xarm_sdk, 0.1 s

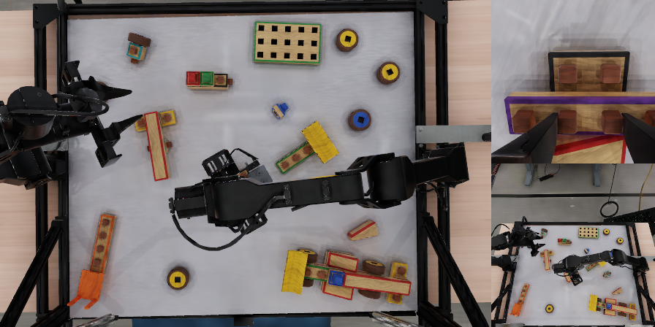R -57 15 46, 0 0 -100, -87 -49 0, 45. L 113 202 203, 32 -73 -60, 91 40 0, 45. Camera 0 -11 858, 0 0 -100, -1 -100 0
right.set_servo_cartesian([-56.9, 14.7, 46.1, 179.9, -0.2, -60.8])
right.set_gripper_position(479)
left.set_servo_cartesian([113.0, 202.1, 203.3, -179.6, 53.2, 114.2])
left.set_gripper_position(484)

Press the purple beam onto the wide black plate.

right.set_servo_cartesian([-56.6, 14.2, 46.5, 179.9, -0.2, -60.6])
right.set_gripper_position(0)
left.set_servo_cartesian([113.1, 202.2, 203.3, -179.6, 53.2, 114.2])
